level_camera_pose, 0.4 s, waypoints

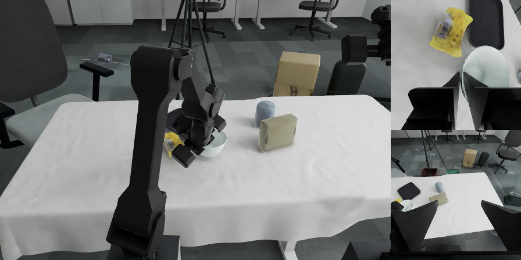R 412 245 656, 4 65 76, 100 -1 -4, 86. L 11 554 724, -7 86 50, 65 -34 68, 4. Camera 612, 0 56 83, 100 -1 0
R603561414504565576600499496086 L503639431493586550565466568004

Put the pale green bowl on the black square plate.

L503633431493586550565465568000
